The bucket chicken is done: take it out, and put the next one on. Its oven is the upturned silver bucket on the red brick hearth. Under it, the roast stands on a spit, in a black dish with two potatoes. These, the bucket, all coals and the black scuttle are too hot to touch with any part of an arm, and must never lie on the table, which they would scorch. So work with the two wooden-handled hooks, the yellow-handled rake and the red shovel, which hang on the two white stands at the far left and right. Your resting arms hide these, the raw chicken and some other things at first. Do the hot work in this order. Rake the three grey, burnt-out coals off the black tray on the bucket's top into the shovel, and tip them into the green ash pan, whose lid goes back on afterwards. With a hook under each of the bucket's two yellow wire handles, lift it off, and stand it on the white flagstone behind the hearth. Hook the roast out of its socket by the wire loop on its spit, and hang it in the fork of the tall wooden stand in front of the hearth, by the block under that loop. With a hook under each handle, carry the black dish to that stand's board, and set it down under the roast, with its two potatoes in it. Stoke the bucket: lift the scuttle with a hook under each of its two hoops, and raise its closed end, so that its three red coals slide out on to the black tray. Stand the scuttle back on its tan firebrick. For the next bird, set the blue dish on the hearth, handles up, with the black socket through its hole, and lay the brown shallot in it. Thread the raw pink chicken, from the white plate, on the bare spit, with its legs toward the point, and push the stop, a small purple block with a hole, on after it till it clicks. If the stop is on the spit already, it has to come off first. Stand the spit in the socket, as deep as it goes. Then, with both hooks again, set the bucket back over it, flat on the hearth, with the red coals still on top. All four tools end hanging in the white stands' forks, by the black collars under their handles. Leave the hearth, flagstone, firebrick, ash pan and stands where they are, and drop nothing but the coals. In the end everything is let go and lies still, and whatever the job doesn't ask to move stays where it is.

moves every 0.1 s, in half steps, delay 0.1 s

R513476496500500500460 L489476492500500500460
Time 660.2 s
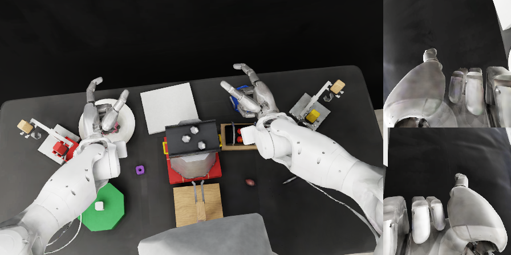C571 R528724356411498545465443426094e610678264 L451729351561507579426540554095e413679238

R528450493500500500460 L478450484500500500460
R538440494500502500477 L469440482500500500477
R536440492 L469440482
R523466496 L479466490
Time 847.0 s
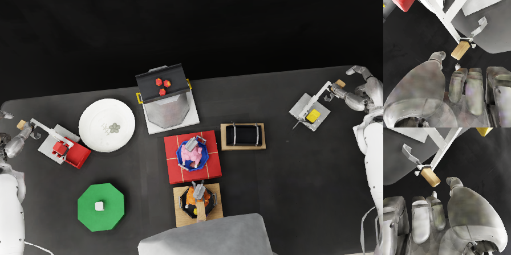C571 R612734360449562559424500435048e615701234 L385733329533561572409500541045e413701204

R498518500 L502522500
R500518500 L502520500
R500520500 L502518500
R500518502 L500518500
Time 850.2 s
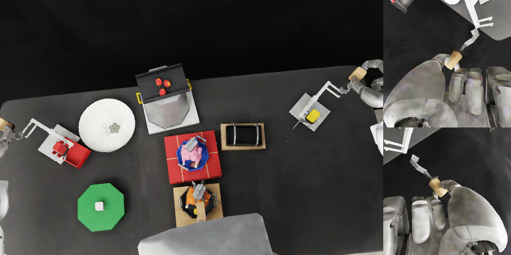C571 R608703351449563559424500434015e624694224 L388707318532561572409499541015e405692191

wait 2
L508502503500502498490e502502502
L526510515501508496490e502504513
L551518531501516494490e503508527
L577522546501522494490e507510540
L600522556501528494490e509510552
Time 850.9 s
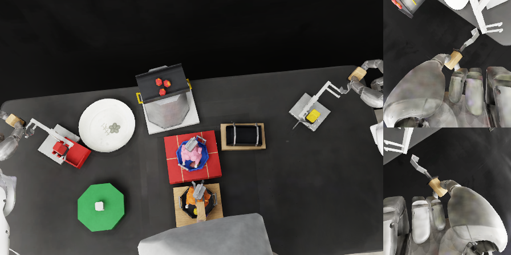C571 R608703351449563559424500434015e624694224 L398711324541560568414503550015e406693197

L617518561501532492490e510506561
L629510561501536494490e511502567
L636504556503540496490e512496571
L639500551502540498490e513490573
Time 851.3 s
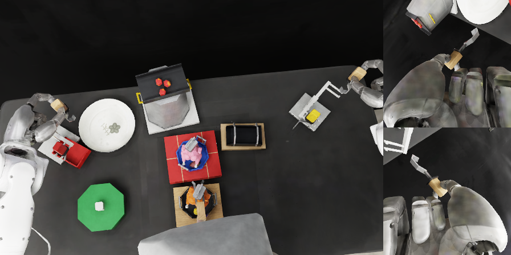C571 R608703351449563559424500434015e624694224 L425715337561558555430506571015e408694210

L632494544502538502490e512484571
L618490535503536505490e513478567
L599490528503532507490e510476559
L580492518503526507490e510476548
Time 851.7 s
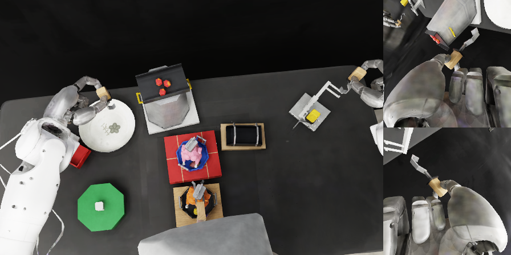C571 R608703351449563559424500434015e624694224 L448715343570559539449504586015e410691222

L557492512501520506490e506480536
L531494508501512504490e504488521
L511496504e503496509
hold
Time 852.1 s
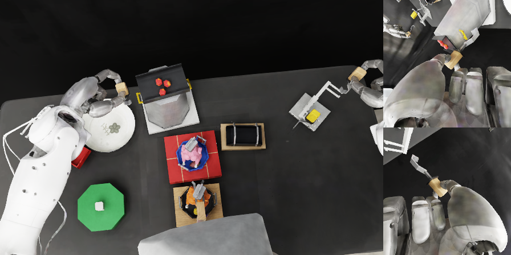C571 R608703351449563559424500434015e624694224 L458713346572562531460501591015e411687228

hold
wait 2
R496504501e498502502
R478514508499494504490e492506511
R454528518499488508490e486512524
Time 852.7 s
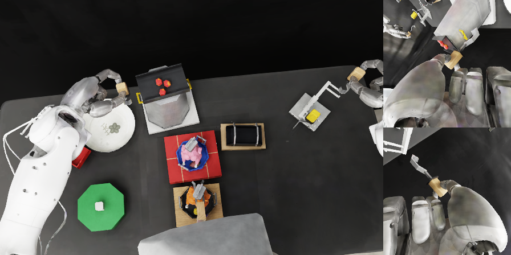C571 R606705351447562558426499433015e623695226 L458713346572562531460501592015e411687229

R428536528498482512490e477514537
R403542532498474514490e469516547
R378542535500468514490e464514557
R356536534500464512490e456510565
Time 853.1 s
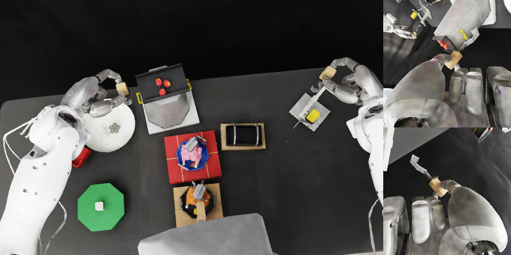C571 R586715358432558546439491421015e617697235 L458713346572562531460501592015e411687229

R340526531502460511490e451504573
R329518525505456509490e448496578
R329508517505454507490e445486582
R334496509506454503490e443476581
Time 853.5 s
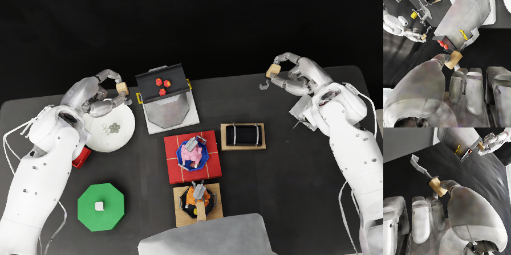C571 R551720363418552522468489406015e607697251 L458714346572562531460501592015e411687229

R347488504507456497490e444468577
R364482498509458495490e445460572
R385478496512460492490e450456564
R408476494510466490490e454454555
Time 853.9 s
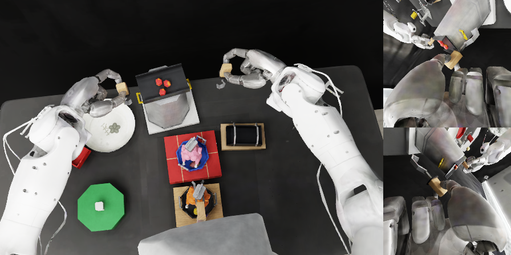C571 R524719363416554501495494400015e597691264 L458714346572562531460501592015e411687229

R430476496510472490490e462456544
R451478500508478491490e467460535
R467482500507484493490e475470524
R482488499505490495490e487482514
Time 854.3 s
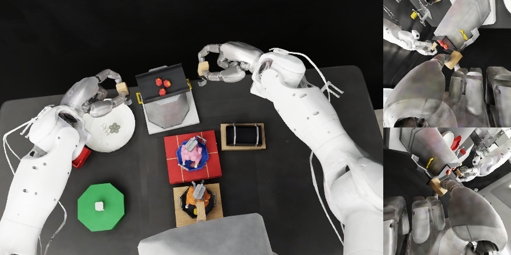C571 R511715363421560489514500401015e590682273 L458714346572562531460501592015e411687229

R494496499e495494505
hold
hold
hold
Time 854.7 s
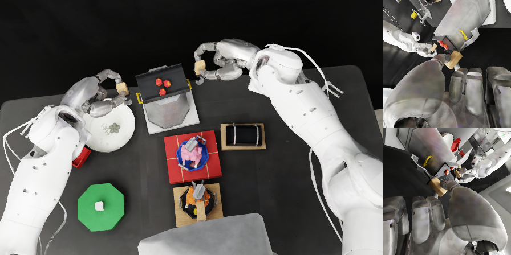C571 R509714362423562487517501402015e588681274 L458714346572562531460501592015e412687229

hold
R490504496498502500490 L510502504500502500490
R481506495 L519506507500504498490
R485502495 L515504505
R487500496 L514502502
R485500495 L515500505
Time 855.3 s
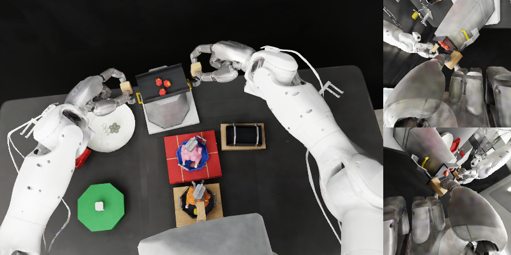C571 R506714361423562487517501401015e587681274 L461714347574561530461501592015e413688230

R485500495 L515500505
R487496496 L513498504
R486494498 L511496504
R486494498 L511494504
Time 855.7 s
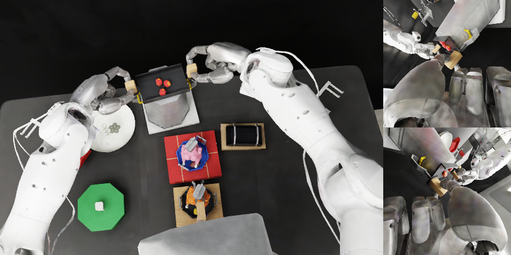C571 R503714360423562487517500401015e587682274 L464714348574561530461501592015e414688232

R492496499 L508498503
R498490500 L504492501
R500482500 L500482500
R502472500 L498472500
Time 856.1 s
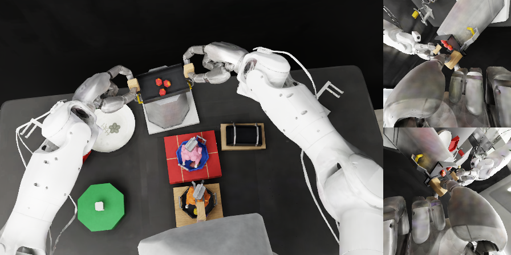C571 R502713360423562487517501401015e586682274 L465712348574561530461501592015e415688232

R502466502 L498466500
R500476502 L500478500
R500490502 L500492500
hold
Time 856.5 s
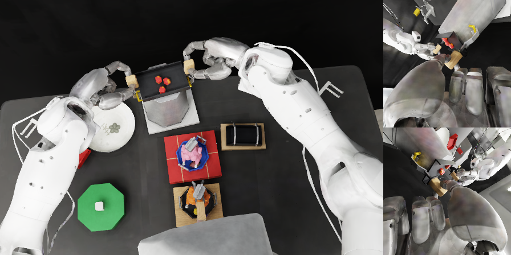C571 R502708360423562487517500401015e588680275 L465708348573561530461501592015e414687232

hold
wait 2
R500464498 L500468500
R499432496 L498436498
R506422489 L502422490
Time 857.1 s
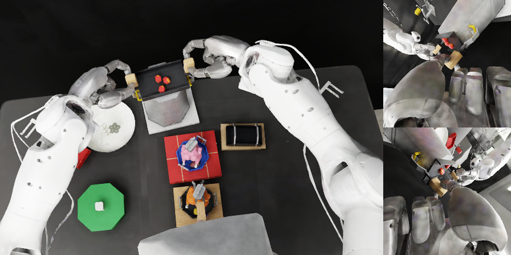C571 R502703360423562487517500401014e589679274 L465703348573561530461502592015e413686232

R512428480 L507428481500502500490
R519434471500502502490 L511432471500504498490
R523436463499504504490 L514436466501504496490
R527442460497506504490 L514440464501504496490
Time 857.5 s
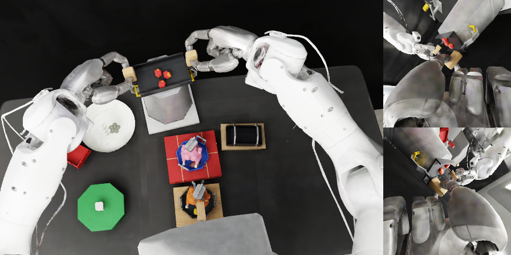C571 R504688355422561488516501401014e596676273 L467688343575560528463502593015e410682231

R527442460497506504490 L514438464501504496490
R525442460 L514438464501504496490
R525442460499504504490 L516438464503504496490
R525442460499506504490 L516440464502504498490
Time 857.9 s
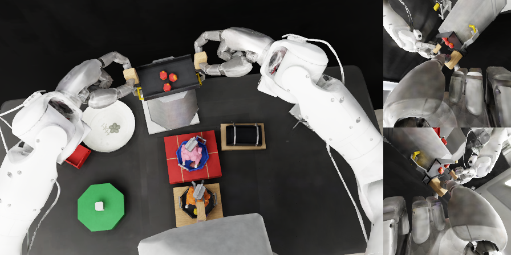C571 R510675346420559490513499401014e605675269 L470675335577558526466503594015e407679228

R528444458499506504490 L517442462500504498490e479466490
R522462467 L511460470500504498490e480468488
R516482478 L506478479
R514490480500504500490 L507488483500502500490
